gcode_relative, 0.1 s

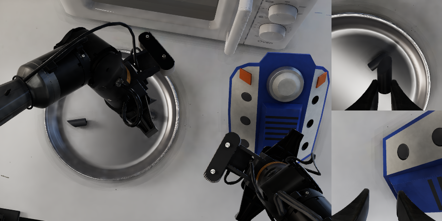R 190 -177 90, 23 -2 -97, 90 -37 22, 29. L 261 51 88, -4 -23 -97, -71 -68 19, 12. Camera 83 -32 893, 22 4 -98, 18 -98 0

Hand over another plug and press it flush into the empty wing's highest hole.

T1 G91 G1 X-1.9 Y4.5 Z3.4 A2.4 B2.3 C-2.3 S30.0
T2 G91 G1 X-2.0 Y-3.8 Z4.4 A-1.6 B-0.6 C-3.3 S7.9
